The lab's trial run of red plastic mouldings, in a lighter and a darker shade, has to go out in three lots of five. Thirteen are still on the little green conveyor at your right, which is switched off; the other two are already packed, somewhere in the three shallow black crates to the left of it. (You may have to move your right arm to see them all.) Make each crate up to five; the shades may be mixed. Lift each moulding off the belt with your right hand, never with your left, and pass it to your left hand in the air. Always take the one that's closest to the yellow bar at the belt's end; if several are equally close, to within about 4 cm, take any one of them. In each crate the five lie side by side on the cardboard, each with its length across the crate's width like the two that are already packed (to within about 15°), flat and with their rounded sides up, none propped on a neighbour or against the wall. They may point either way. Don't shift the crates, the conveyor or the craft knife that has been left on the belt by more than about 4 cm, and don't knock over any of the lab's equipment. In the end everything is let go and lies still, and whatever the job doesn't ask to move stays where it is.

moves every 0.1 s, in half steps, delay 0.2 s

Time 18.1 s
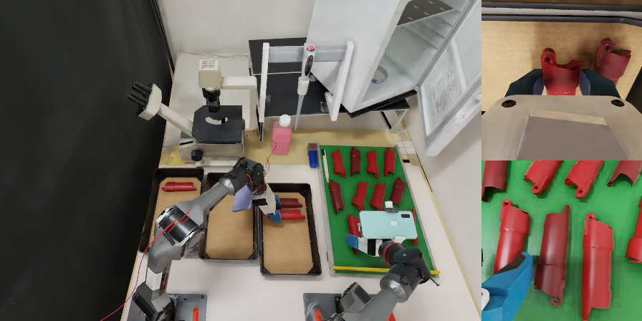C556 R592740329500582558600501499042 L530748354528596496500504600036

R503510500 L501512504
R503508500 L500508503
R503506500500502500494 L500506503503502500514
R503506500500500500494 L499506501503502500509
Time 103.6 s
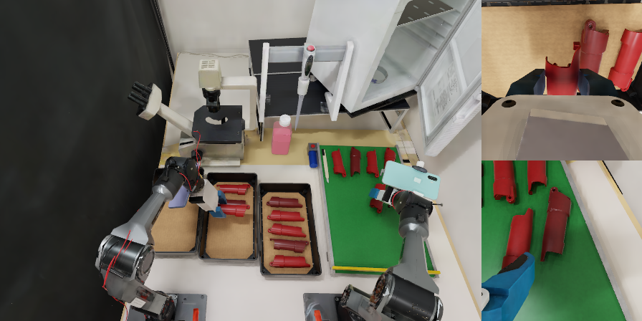C556 R617730362525579555591499459048 L481735353524597505503494600034

R501520504501502501500 L501530501492500500500
R502542509 L501560504483500499500
R501546507501502504500 L501562504483500499500
R498550504 L508560506492500497500
R501548504 L511554509
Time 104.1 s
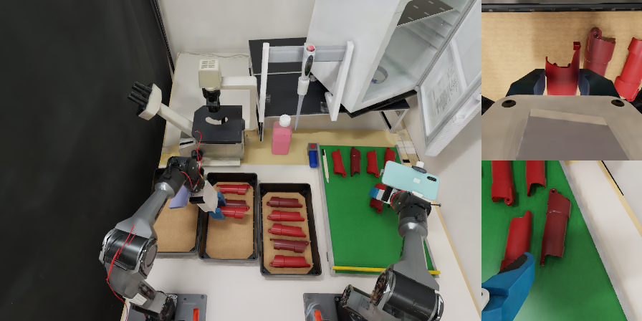C556 R617733363526579556591500458048 L480741353522598499502501600034

R500544503 L511548515
R500538500 L511540517
R499526499 L511526515
R497518497 L511516512
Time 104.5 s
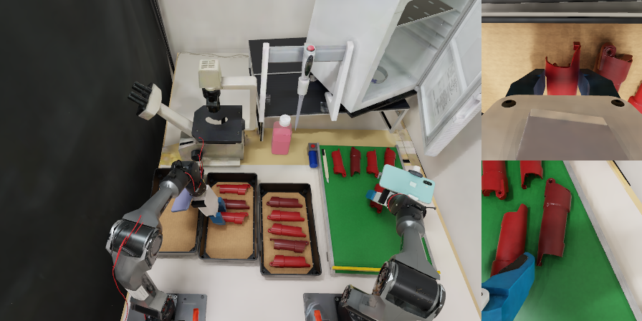C556 R618739365525579556590502457048 L480750352522597495502504600034

R496512496 L511506509
R496510493 L511502509
R496510493496496498494 L510500507503500497514
R496510493496496498494 L510500507503500497509
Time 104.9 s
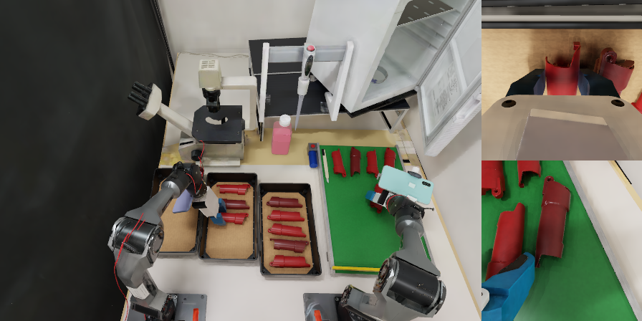C556 R618741365525578557590502457048 L480752353522597496502504600034

R496508493497498500488 L510500507
R496506496499498499488 L508500506
R497502497499498499488 L504500504
R499502499499500499488
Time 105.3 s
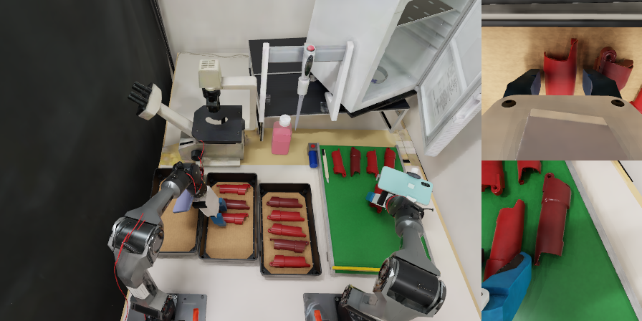C556 R618742364525579556591502458037 L480752354523597497502503600043

R499502499500500500494
R499502499500500500494
R499484496500500500494 L501486499
R496466493500498500504 L500474497
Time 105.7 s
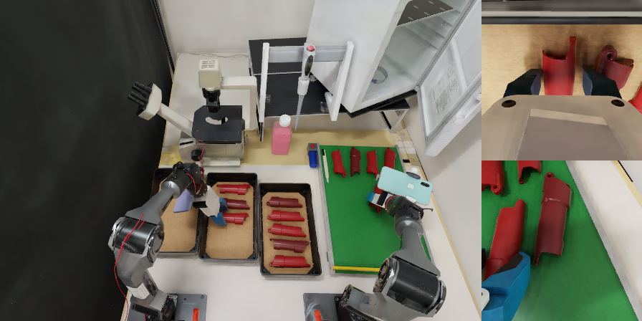C556 R618742364525579556591502458035 L481752354523597497502503600043

R485442487500496500500 L500446494
R478420485500494497500 L500422494506500500500
R460422483502484493500 L505406490513502499500
R441434481502476490500 L509404489518506499500
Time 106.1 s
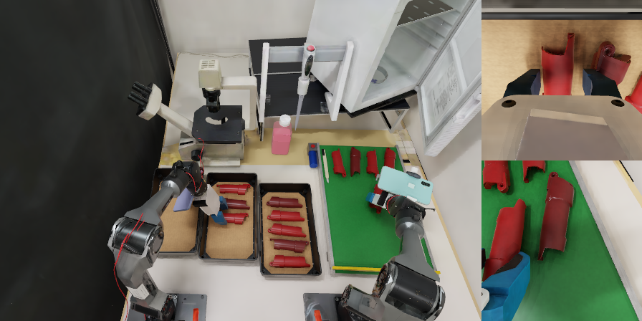C556 R616738362524580556591501459036 L481749354524597497502502600043

R450458484500480492500 L507430490514506501500
R443472482500474489500 L517440492514512501500
R432482476500470489500 L529446490516516499500
R437484479499472490500 L527452491516516499500
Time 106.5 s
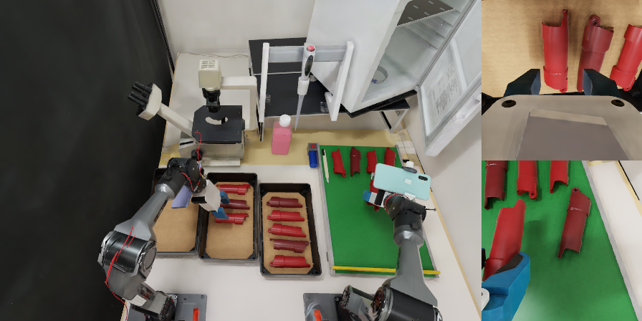C556 R608729360521578559595498469036 L484737354526596505504494600043

R434484479500468489500 L536452492517518498504
R429482479502464487500 L543452493519522497500
R443484482502470487500 L534460496514520498500
R440486482502468487500 L538458495514520498500
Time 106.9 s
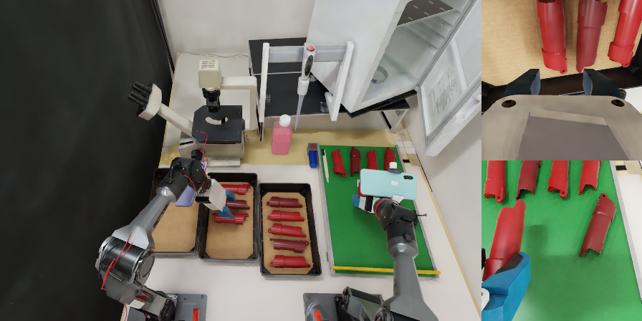C556 R598727357515576563599492485036 L489731353528596509512488599045

R434484479503464486500 L547456495516522496500
R448486482502472490500 L537464493513516496500
R444488481502470490500 L537466493513518496500
R437486479503464489500 L543464496513518496500
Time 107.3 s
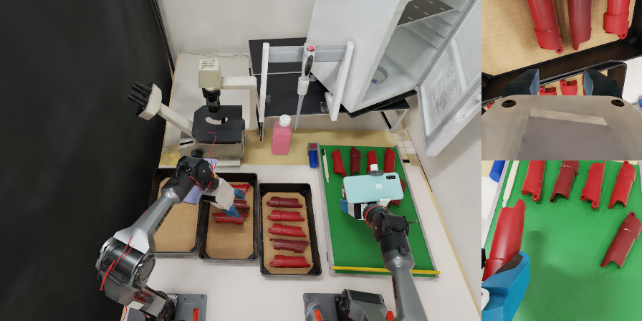C556 R587725355508575566599486504036 L496727352531594512522481596046

R425486477503456486500 L552458498516520494505
R422486474505454485500 L557460497514520492505
R422486474503454486500 L554470497512520495500
R425486474503454486500 L552474498512518495500
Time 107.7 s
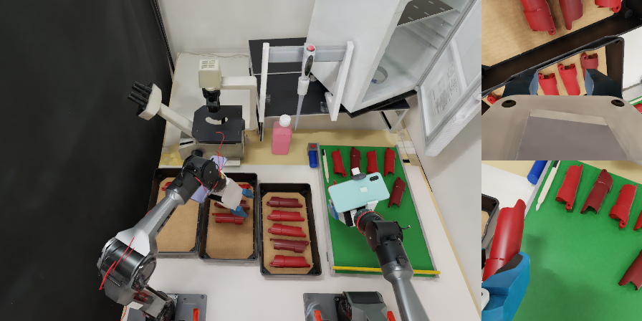C556 R576723352498573568595480524036 L503722351534593514531475592049

R426488476502454485500 L548478496509516495500
R425488477502454485500 L545480496509514495500
R425486477502454485500 L541482497507514496500
R424482480503454486500 L537482499507512496500
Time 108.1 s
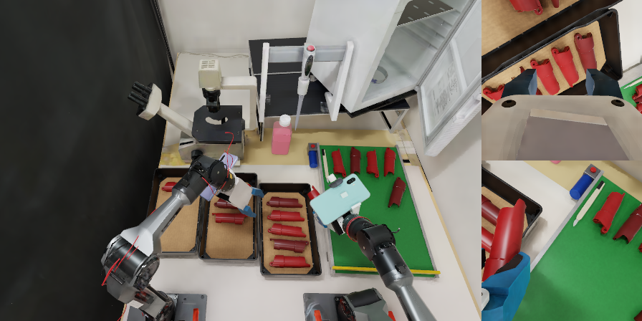C556 R563723348485573566584474548036 L510720351538591515539470587050

R430482483503456486500 L530484500506510497500
R438484486502462487500 L524486500504506496500
R448486488503468489500 L518488499504504496500
R469490493502480493500 L514490501
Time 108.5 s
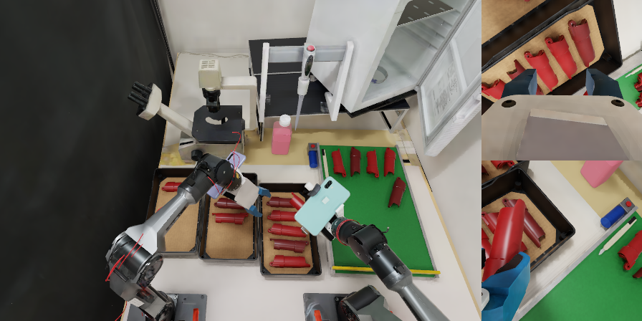C556 R550721344474574562567468567036 L515718351540591515544467584050

R475490496502484493500 L511490500
R478490496502486493500 L510492499
R475490496500486494500 L510492499
R479490498500488494500 L510492499
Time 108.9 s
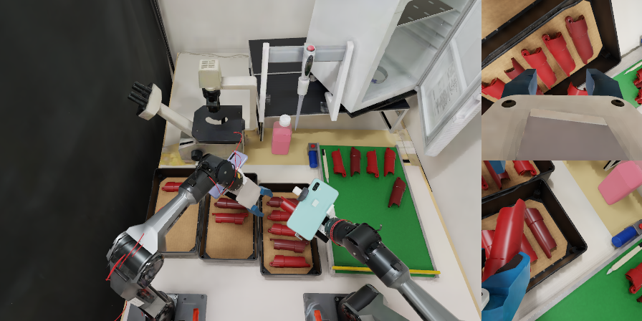C556 R544721342469574559557465574036 L516718351541590515545466583050

R482492498500488494500 L508492500
R482492498500488494500 L507492502501502499500
R483490499502488496500 L506494503
R485490498502490496500 L503496500
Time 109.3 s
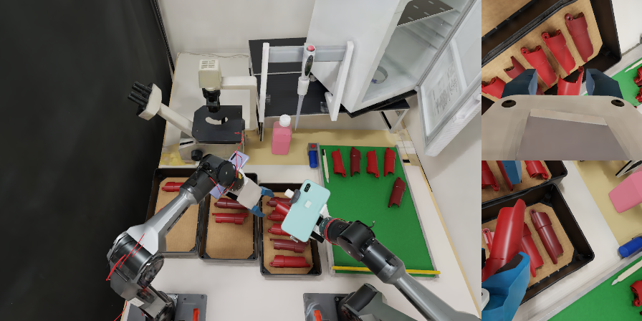C556 R541721341467576556551464578036 L517718350541590515545466582050

R489490500502492496500
R492490500
R497490503
R500490503
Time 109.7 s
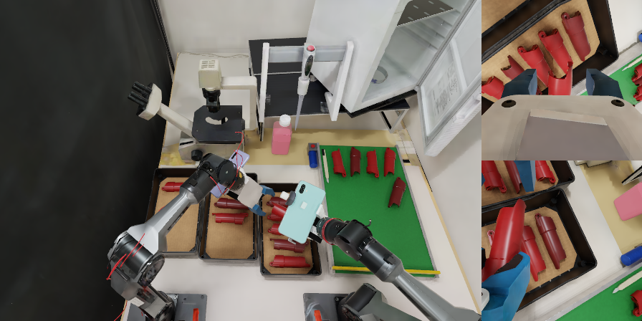C556 R539721341466577554546463581036 L518717351542590516545465582050

R500490503
R500492503
R500492503
R500496503
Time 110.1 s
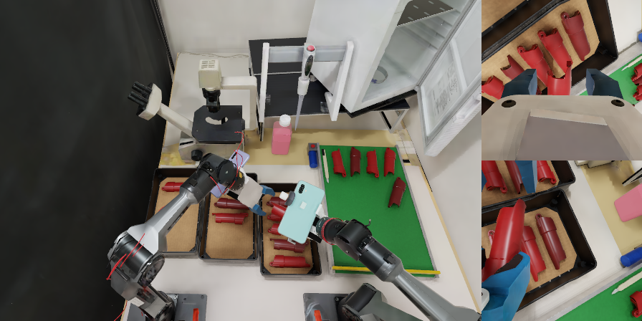C556 R539721341466577554546463581036 L518717351542590516545465582050

hold
hold
hold
hold
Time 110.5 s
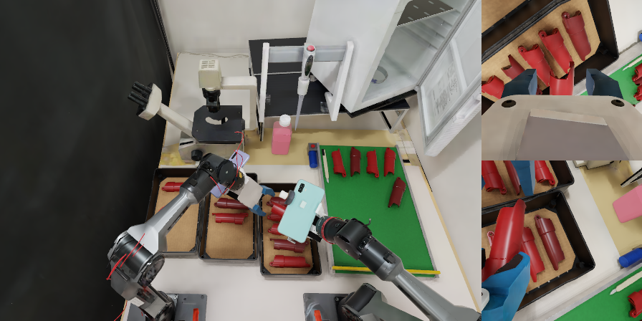C556 R538720341466577555545463581036 L518717351541590515545465582050

L520518498502502496500
L541534495502504490500
L550538492503502492500
L551534494503500494500
L540522496
L530518500
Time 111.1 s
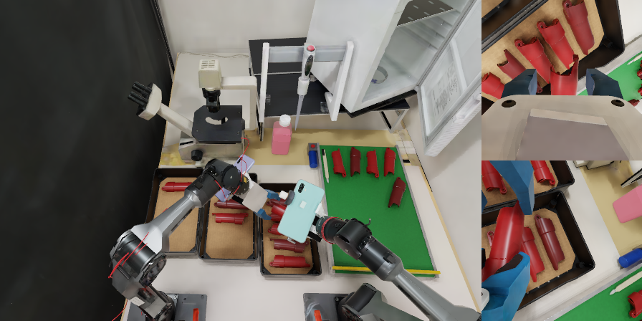C556 R538720341466577555545462581036 L523721349545588514546464581050

L515514505
L507512507
L500510508
L497508511
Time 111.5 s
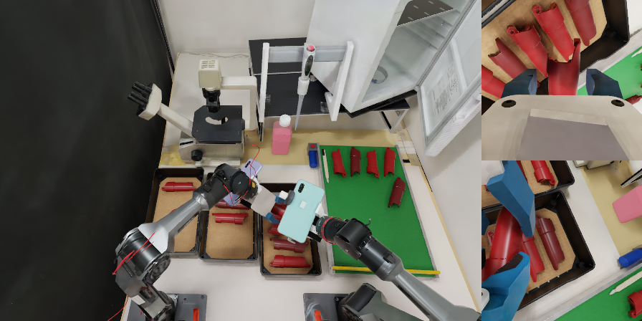C556 R538720341466577555545462581036 L529723347546588514546463581050

L495508510503498500494
L495506510503498500494
L494506511503498500488
L495502510503498500488
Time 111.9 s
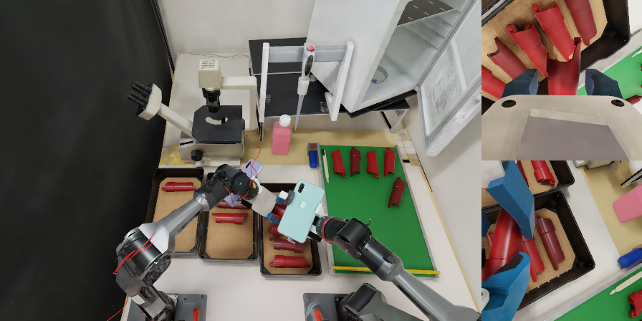C556 R538720341466577555545462581036 L529723347546588514546463581047

L497502508503500500488
L497502506501500501488
L497502503501500501488
L497500503501500501494
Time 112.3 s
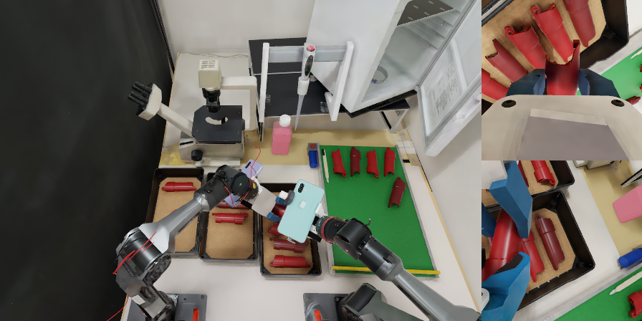C556 R538720341466577554545462581036 L529724347546587515545462581034

L499500501500500500494
R500500500500500500514 L499500501500500500494
R500500500500500503514 L499500501500500500504
R500500500501500501509
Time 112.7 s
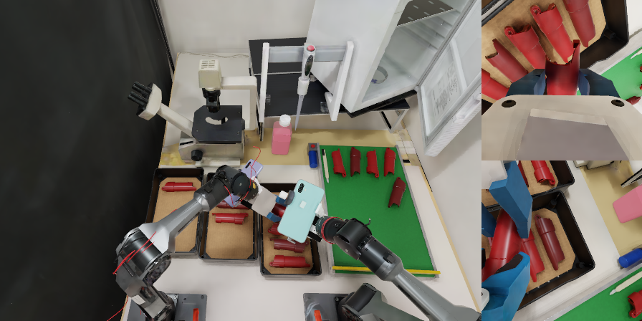C556 R538720341466577554545462581038 L529724347546587515545462581033

hold
hold
hold
R510490488
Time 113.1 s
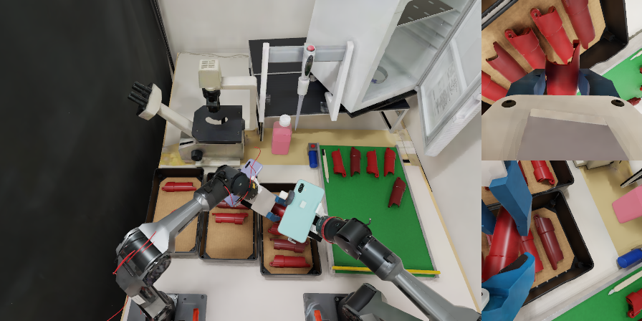C556 R539720341466577555544462581048 L529724348546588516546462581033

R521482478
R539476469499506501500 L485500495496496501500
R557476467497512503500 L466500493494492503500
R564482481498520504500 L440500488491486505500
R562488497501526507500 L421496483488482505500
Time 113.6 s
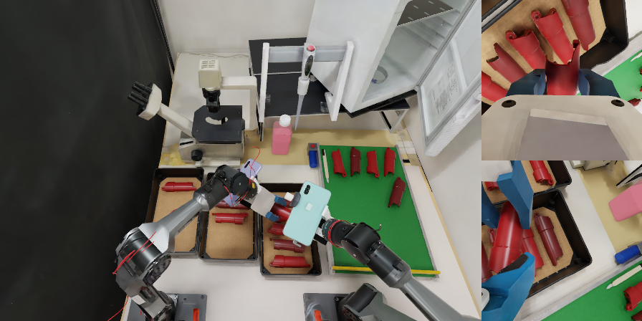C556 R542717339466575556547462580048 L528725348545588515545463581033

R551496505501526507500 L426494481490482507500
R553506508500528508500 L421498483488480508500
R558508512500532508500 L417504481487478509500
R550506513500530508500 L424504483488480508500
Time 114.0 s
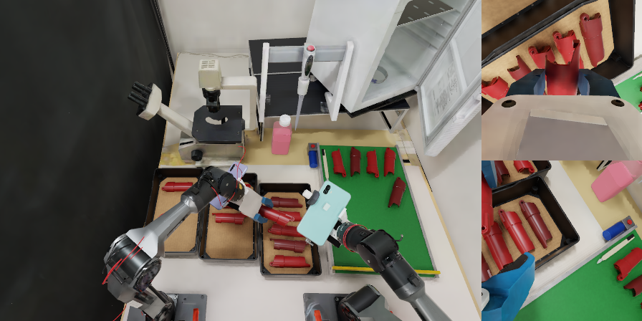C556 R552714338471573562559463572048 L517725346541590514538469587033

R553504519502534509500 L420510481487480509500
R563504524502538511500 L417514481486478508500
R546502517502530509500 L437510485488482508500
R550502519502532509500 L443512485488484508500
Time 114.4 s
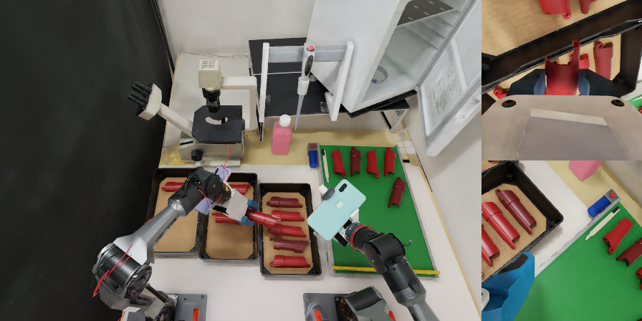C556 R561716341480572566573465559048 L505727344536593512529476593033

R557504521501536510500 L440514485488482508500
R580506527501546510500 L436516483486480508500
R585508530500548511500 L436518483486480508500
R581510532499546514500 L445516485488484508500
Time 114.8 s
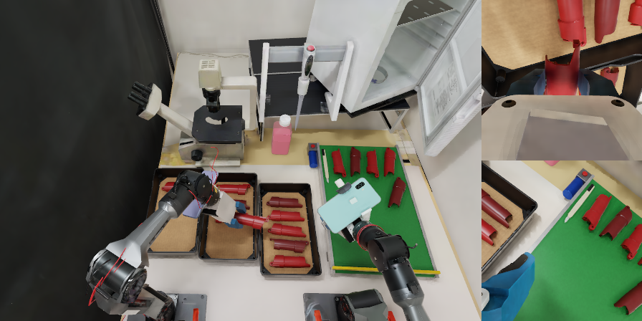C556 R571716344491570570585468543048 L495730343532594510519483597033

R581514532497546514500 L453514484488486508500
R557510524497532511500 L467508487491490505500
R558508525498530510500 L471506486491492505500
R565506530500534511500 L472506488494492505500
